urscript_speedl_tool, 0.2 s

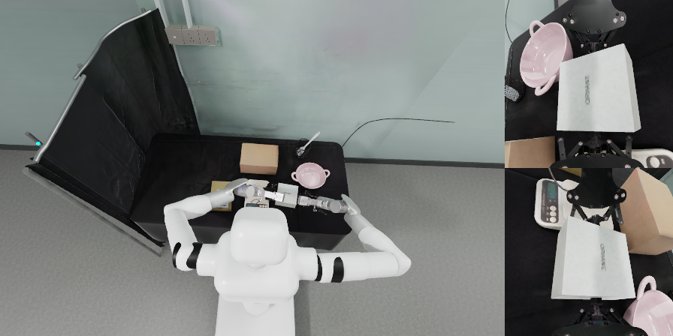R 260 1303 548, -62 63 47, 16 -48 86, 0. L 137 1303 574, 66 70 27, -15 48 -86, 0. Camera 1377, 1 87 49, 100 -1 0

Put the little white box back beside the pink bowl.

speedl(in_tool([-0.105, -0.054, -0.009, -0.02, -0.03, 0.05]), a=5) # right
rq_move(255) # right
speedl(in_tool([0.024, 0.052, 0.105, -0.04, 0.06, 0.05]), a=5) # left
rq_move(255) # left
